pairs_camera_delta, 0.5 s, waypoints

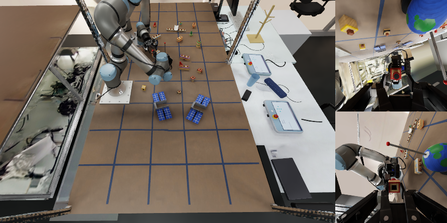R -111 -490 1202, -35 -77 54, 27 47 84, 31. L -128 -523 1216, 41 86 -30, 90 -44 -4, 57. Camera 991, -1 -49 -87

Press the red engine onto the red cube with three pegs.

R: position x=+0 y=+0 z=+0 grip=-31 | L: position x=+7 y=+16 z=-4 rotation rx=+0.0 ry=-0.2 rz=+0.1 grip=+1
